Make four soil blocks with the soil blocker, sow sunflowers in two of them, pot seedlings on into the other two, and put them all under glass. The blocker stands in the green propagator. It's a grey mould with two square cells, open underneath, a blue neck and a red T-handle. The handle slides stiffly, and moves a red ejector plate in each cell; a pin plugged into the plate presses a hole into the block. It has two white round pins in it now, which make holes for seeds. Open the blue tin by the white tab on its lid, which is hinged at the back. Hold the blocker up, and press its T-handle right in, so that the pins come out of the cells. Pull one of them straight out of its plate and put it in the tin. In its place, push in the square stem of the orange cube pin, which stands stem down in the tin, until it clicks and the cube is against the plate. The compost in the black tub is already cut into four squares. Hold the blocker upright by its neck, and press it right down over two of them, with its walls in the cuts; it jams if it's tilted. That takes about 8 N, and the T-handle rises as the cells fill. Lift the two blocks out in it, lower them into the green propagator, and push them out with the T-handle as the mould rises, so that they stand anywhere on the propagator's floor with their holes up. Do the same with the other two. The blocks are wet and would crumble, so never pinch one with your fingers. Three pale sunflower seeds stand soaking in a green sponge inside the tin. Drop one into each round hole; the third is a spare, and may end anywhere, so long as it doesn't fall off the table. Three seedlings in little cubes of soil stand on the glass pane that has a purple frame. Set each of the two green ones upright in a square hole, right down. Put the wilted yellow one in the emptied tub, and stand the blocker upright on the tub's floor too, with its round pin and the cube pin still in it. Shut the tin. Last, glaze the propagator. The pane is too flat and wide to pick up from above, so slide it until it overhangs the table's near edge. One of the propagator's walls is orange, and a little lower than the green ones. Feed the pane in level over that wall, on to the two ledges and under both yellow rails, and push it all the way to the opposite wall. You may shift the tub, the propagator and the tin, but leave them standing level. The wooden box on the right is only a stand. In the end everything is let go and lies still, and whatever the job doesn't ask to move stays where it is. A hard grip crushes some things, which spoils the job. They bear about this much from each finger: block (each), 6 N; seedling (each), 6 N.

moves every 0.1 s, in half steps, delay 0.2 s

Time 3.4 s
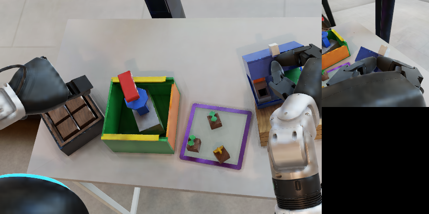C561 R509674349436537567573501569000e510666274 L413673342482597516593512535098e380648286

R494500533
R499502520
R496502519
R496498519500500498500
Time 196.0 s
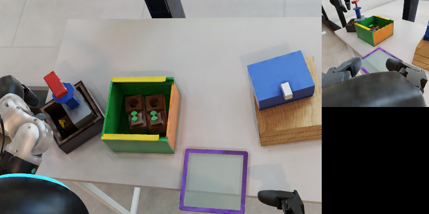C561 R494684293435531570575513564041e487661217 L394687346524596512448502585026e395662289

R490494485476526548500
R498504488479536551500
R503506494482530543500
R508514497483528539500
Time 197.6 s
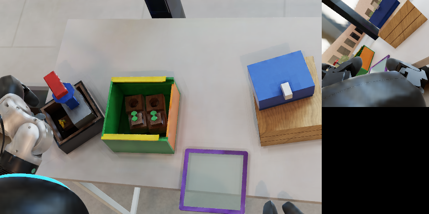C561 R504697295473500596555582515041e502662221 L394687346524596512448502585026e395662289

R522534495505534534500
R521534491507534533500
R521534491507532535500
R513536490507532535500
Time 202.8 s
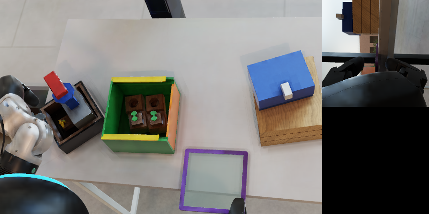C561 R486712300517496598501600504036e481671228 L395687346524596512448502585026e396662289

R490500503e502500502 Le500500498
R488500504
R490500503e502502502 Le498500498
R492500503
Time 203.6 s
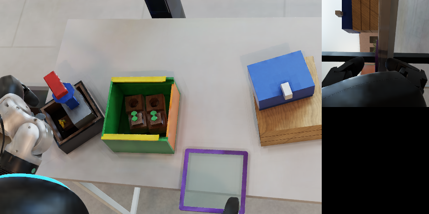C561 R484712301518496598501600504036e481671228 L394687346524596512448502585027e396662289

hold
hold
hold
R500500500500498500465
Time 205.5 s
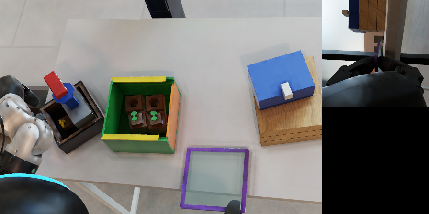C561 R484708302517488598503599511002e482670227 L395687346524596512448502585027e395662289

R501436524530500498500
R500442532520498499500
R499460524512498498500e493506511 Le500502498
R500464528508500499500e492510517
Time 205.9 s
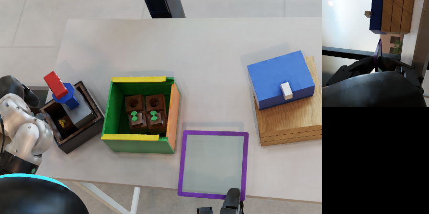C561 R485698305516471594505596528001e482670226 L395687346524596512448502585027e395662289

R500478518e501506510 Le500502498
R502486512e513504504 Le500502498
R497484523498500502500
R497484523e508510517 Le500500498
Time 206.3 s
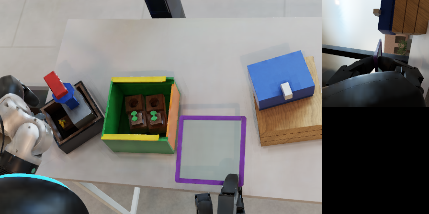C561 R485693309515467593506594532001e481671228 L395687346524596512448503585027e395662289

R498486516e512506511 Le498500498
R497484523
R497484523e506510517 Le498500498
R493486537493500505500
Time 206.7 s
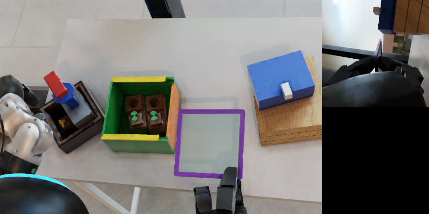C561 R485691312515469594506595530001e484672231 L394687346524596512448502585027e396662289

R495496525490500503500e507512525 Le498500498
R493494537486500504500
R495498523490500503500e506510527 Le500502498
R492500533489502506500
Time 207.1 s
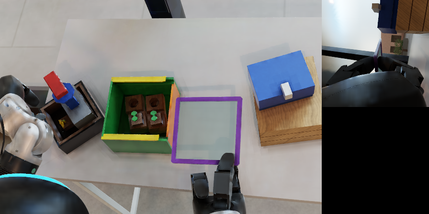C561 R484689317515473595505596526001e485675236 L395687346524596512448502585027e396662289

R494508519490500503500e507506525 Le500500498
R494506527488500504500
R494506517490500503500e507504521 Le500500498
R493504523490500503500
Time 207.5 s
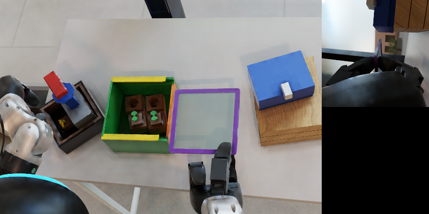C561 R483689322515479597504598520001e485677241 L395687346524596512448503585027e396662289

R496504515492500503500
R497500510e502502514 Le498500498
R496502513496500503500
R496498513e502502516 Le498500498
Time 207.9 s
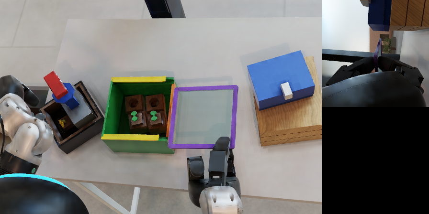C561 R483690325515485598503599515001e486677245 L395687346524596512448502585027e396662289

R494500517496500503500
R496500517494500503500
R496500515e500502518 Le500502498
R498500514494500503500
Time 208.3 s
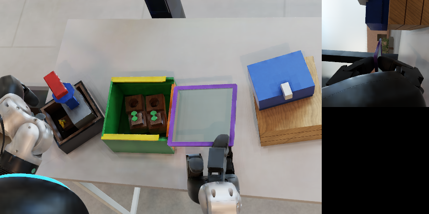C561 R482691326515488598503599512001e487678247 L394687346523597512448502585027e395662289

R497500510e502500514 Le500502498
R498498514496500503500
R496500515496500503500
R496498515e500500516 Le498500498
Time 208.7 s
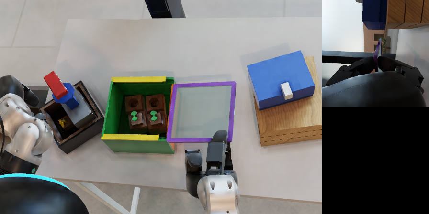C561 R482691328515492599502600508001e487678250 L395687346524596512448502585027e396662289

R498500512496500501500
R497498510
R499496508
R499496506
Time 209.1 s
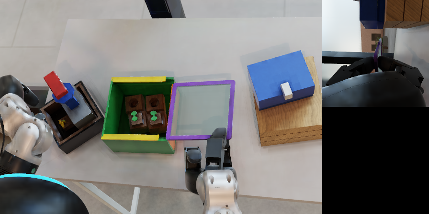C561 R481692330515495599502600505001e487678252 L394687346523596512448502585027e396662289

R499496504
R499496504
R499496506
R499496506
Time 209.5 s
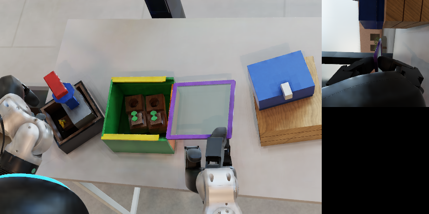C561 R481692330515496599502600504001e487678253 L395687346524596512448503585027e395662289

R499496504
hold
hold
hold
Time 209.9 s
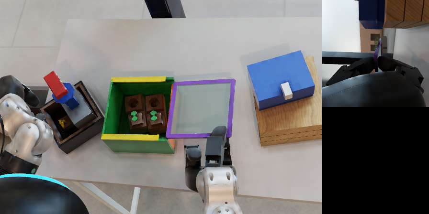C561 R481692330515495599502600504001e487678253 L395687346524596512448503585027e395662289

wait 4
R502502500505500505500
R504504501510500511500
R504510499510498515500
R508514497508500513500e488500487
R506512497503500508500e493500491 Le500502498
R504512497
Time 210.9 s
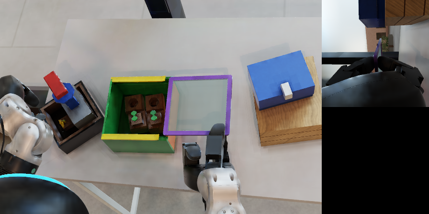C561 R481691331514489598495599511001e487678253 L395687346524596512448503585027e395662289

R499512496
R497514496
R497518496
R501522496
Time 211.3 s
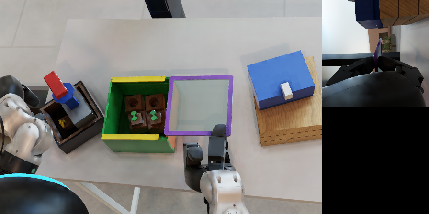C561 R481692331514488598492599513001e486678252 L394687346524596512448503585027e395662289

R501522496
R501516496
R503512495
R503510495
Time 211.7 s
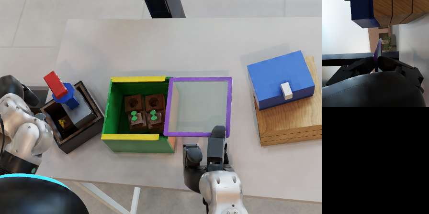C561 R480694332515488598492599514001e486678252 L394687346524596512448502585027e396662289

R503510495
R503510495
R503510494
R503510495
R503508495
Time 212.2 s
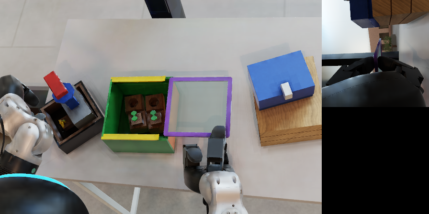C561 R480694332515488598492599514001e486678252 L395687346524596512448502585027e396662289

R502504498
hold
hold
hold
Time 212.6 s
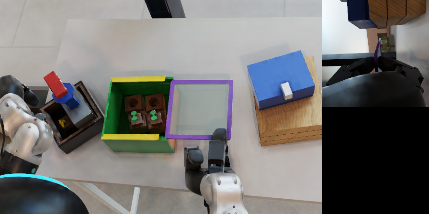C561 R481696331515490598492599512001e486678252 L395687346524596512448502585027e396662289

Re506500501 Le500502498
R492498501
R490498501e506500503 Le500502498
R484500504
R488498504e505500505 Le498500498
R484500504
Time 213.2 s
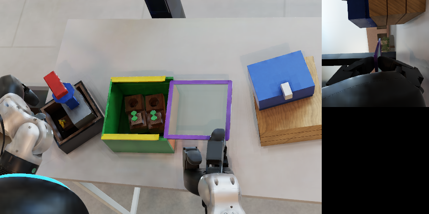C561 R480696331515489598493599512001e487678252 L395687346524596512448502585027e396662289

R488498504e505500505 Le498500498
R482498504500498500500
R486498504e505500507 Le498500498
R490500503e507500507 Le498500498
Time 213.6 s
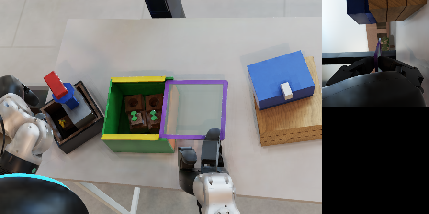C561 R478696331515489598493599512001e487678252 L395687346524596512448502585027e396662289

R484500504
R484500504e503500508 Le500502498
R478500503
R484498504e501500508 Le500500498
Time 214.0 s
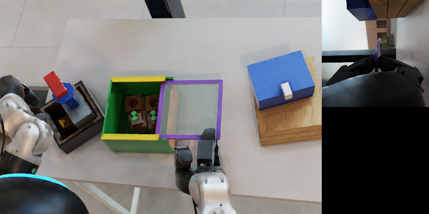C561 R476696331514490598493599511001e488678253 L395687346524596512448502585027e396662289

R490500503e507500507 Le498500498
R484498504
R486500502e503500510 Le500500498
R478498503
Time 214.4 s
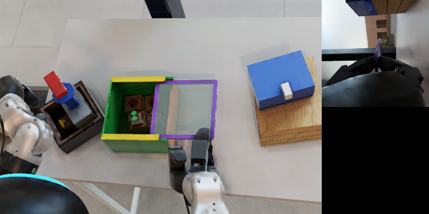C561 R473696332514489599494599511001e488678254 L394687346524596512448503585027e396662289

R484498504
R490498503e499500508 Le500500498
R496500503e509498509 Le500500498
R488500504
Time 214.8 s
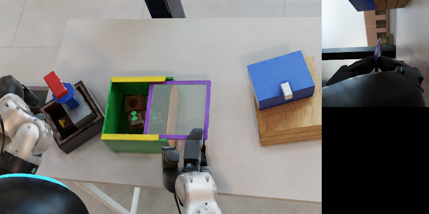C561 R470696332514490599493599511001e488678255 L394687346524596512448502585027e396662289

R488498504e501500510 Le500500498
R484498504
R490498503e501500510 Le500500498
R488498504
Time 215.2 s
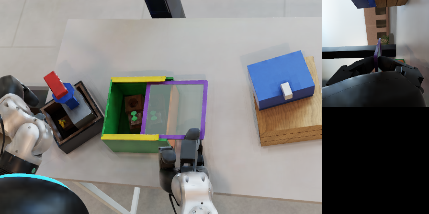C561 R469696332514490599493599511001e488678256 L394687346524596512448502585027e396662289

R490498503
R488498504
R493498505e499500508 Le500500498
R488498504
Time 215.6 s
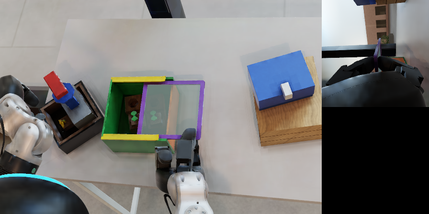C561 R467695332514490599493599511001e488678257 L394687346524596512448502585027e396662289

R492498503e504498512 Le498500498
R490498503
R493498505e504498512 Le498500498
R491500505
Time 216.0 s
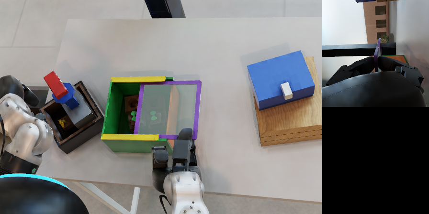C561 R466695332514490599494599511001e488678258 L394687346524596512448502585027e396662289

R491498505
R494498503
hold
hold
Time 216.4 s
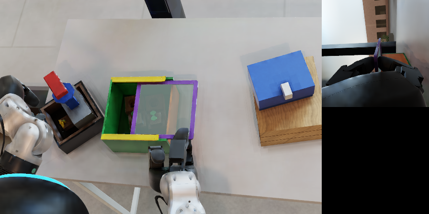C561 R464695333514490599493599511001e488677260 L395687346524596512448502585027e396662289

hold
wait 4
R500500502500500500526 L510492472503514504472
R500500502500500500526 L521486447503530506472
R500500500500500500520 L531480431503540510483
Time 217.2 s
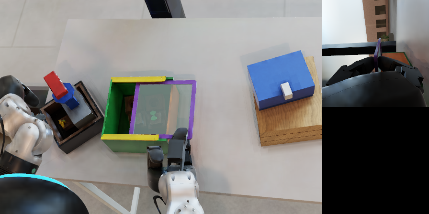C561 R463695333514490599493599511002e488677260 L395687345524596511449503586024e395662288

R500502500500500500514 L543478434503544508500
R520502487502500498510 L551482443503544508500
R541502476503498495508 L552484451503544508500e487508463
R562498467505498491507 L558490466503542508500e501512478
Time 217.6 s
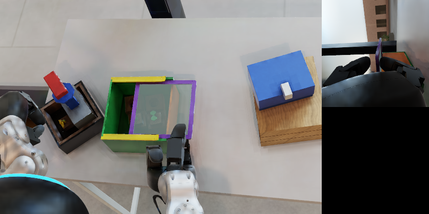C561 R463695333513490599493599511016e488677260 L398684336521597508466500594000e388662281

R566488467509498489506e528496442 L559492476503540510500
R549490475507498491505e510498452 L541496486503526508500
R553486477510500485505 L539500489501524506500
R565486475511502476505 L541502492501524506500
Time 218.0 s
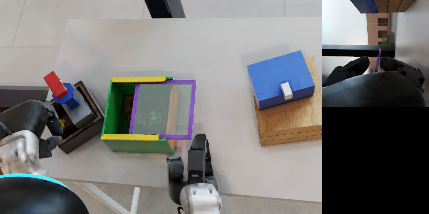C561 R473696327511487599498599513019e494677252 L409682329519598504493497600000e387663277

R574488468510504472505 L548502494501528506500
R574484466514506468505e513486446 L560504494501532508500
R576482461516510466505e504484443 L572504494501536508500
R555484472512508472505 L554504497501526508500
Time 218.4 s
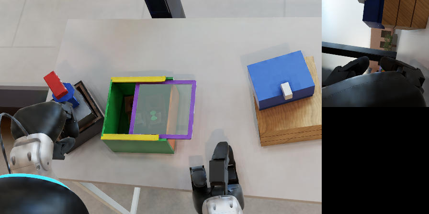C561 R484695322510481598512598518019e498675244 L417682328516599502509496600000e389664278

R545482478513508474505 L554510499499520508500
R541486476513510474505 L563512506499520508500
R545490472510512472505 L572512508499522508500
R545488472512512472505 L570516513497518508500
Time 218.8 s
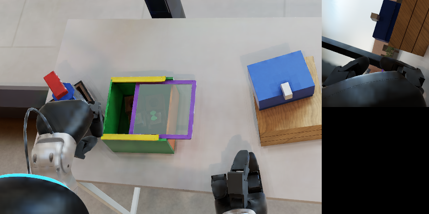C561 R492693317510472595528593524019e498673237 L428682328513599501526496596000e393665282

R545486472512512472505 L573520514497516508500
R545488472512512472505 L575520518499514508500
R532490482507508481505e491494481 L575520518499514508500
R518498487503506490500e492496489 L575520518499514508500
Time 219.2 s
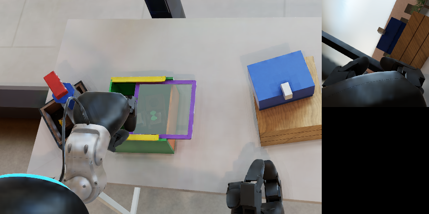C561 R499691312512464592543586528020e498671233 L442684330510600499538497592000e403666288

R511500492499502494500 L577522518497514506500
R507502495 L577522518497514506500
R505502495 L575522518497514506500
R505504495e499498496 L546516512497510506500e543490506
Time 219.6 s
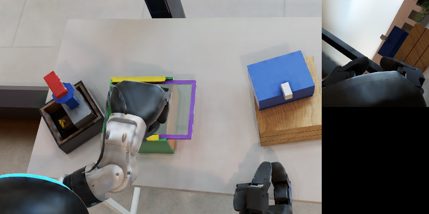C561 R501690311512460591548582530020e497671231 L456686334506600500546497589000e414665292

R505504495 L544516508497510505500
R506502497e500498498 L527508504e523490507
L525506503
Re500500498 L512504500e507492507
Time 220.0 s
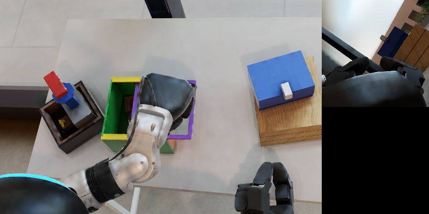C561 R502690311512460591549582529020e497671231 L465688337503600499552499585000e423664294

L528506500498504500500
Re500500500 L524504501e519490506
L531506502498506502500
Re500500500 L520504499e515490504
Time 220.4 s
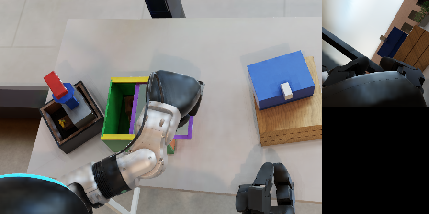C561 R502690311512461591549582529020e497671231 L468689338502600499553500585000e425662295

L526506500498506500500
L528506500498506500500
Re500500500 L522506499e518490502
L518504502498504500500
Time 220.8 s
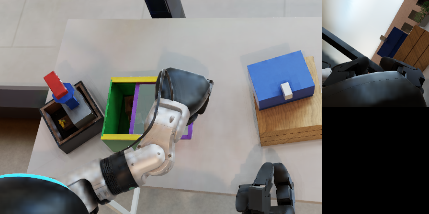C561 R502690311512461591549582529020e497671231 L471690339501600499555500583000e428660296

L522502499
L522504499500504502500
L520504499
Re500500500 L516502498e514492500
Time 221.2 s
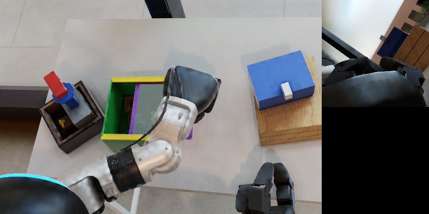C561 R502690311512461591549582529020e497671231 L474690339500600499557501582000e431658296

L516502500498504500500
L520502497498506500500
L516502496
L510500497
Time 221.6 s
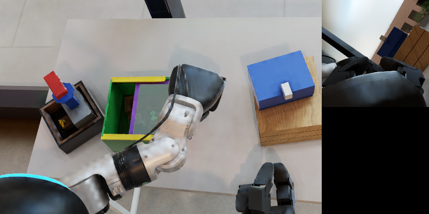C561 R502690311512461591550582529020e497671231 L476691340500600499557501582000e434657296

L508498497
L508498497
L508498497
L509498495
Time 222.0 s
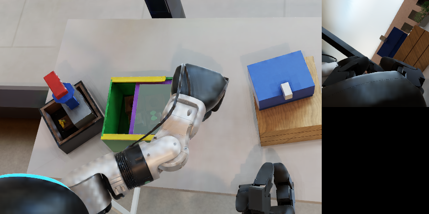C561 R502690311512461591550582529020e497671231 L477691340499600499558502581000e435656296

L506498497
L504500497
hold
hold
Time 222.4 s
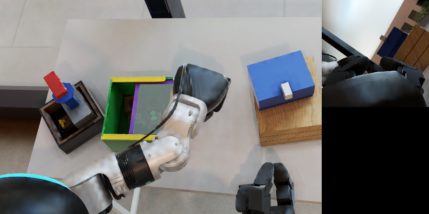C561 R502690311512461591549582529020e497671231 L478691340500600498559501581000e435656296

hold
Re500500500 Le500498502
Re500500500 Le499496504
L498516500
Re500500500 L496516501e500500500
Re500500500 L498512500e500498502
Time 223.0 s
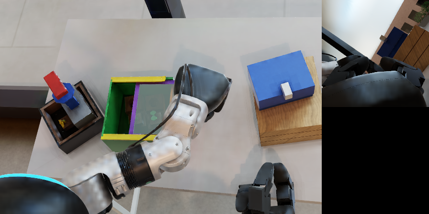C561 R502690311512461591549582529020e497671231 L478691340500600498559501581000e435656296

L496522499
Re500500500 L496518501e502500500
Re500500500 L496514501e500498502
L496522499
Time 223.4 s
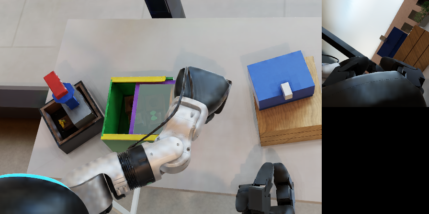C561 R502690311512461591549582529020e497671231 L478693340500600499559501581000e436655296

Re500500500 L494518501e502500498
Re500500500 L494512501e502498502
L494522499498498500500
L482520502495486495500
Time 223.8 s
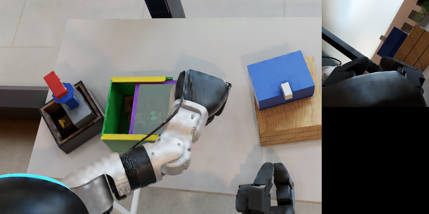C561 R502690311512461591549582529020e497671231 L478696340500600499559501581000e436655296

L469514506495476491500
L459506508492470489500
L461500507492470487500
L462502505492470487500
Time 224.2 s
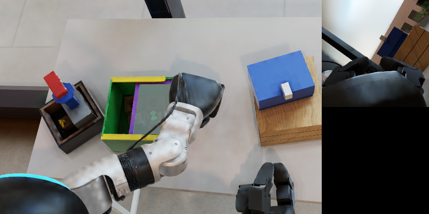C561 R502690311512461591549582529020e497671231 L475698340502600497554501584000e435656296

L460502505492468487500
L470502504495478493500
L476498501495486497500
L476498499498490502500
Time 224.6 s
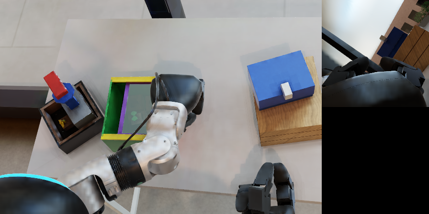C561 R502690311512461591549582529020e497671231 L468698342511599495536500593000e431658296

L483498496
L482500500501498506500
L482498500
L482498500501500506500
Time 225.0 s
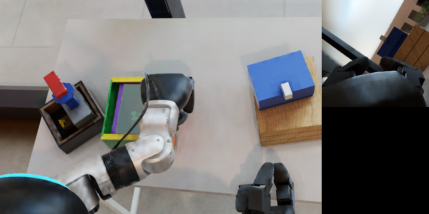C561 R502690311512461591549582529020e497671231 L465697342512599495531501595000e429659297

L480498501
L480500499
L484500498
L488502500
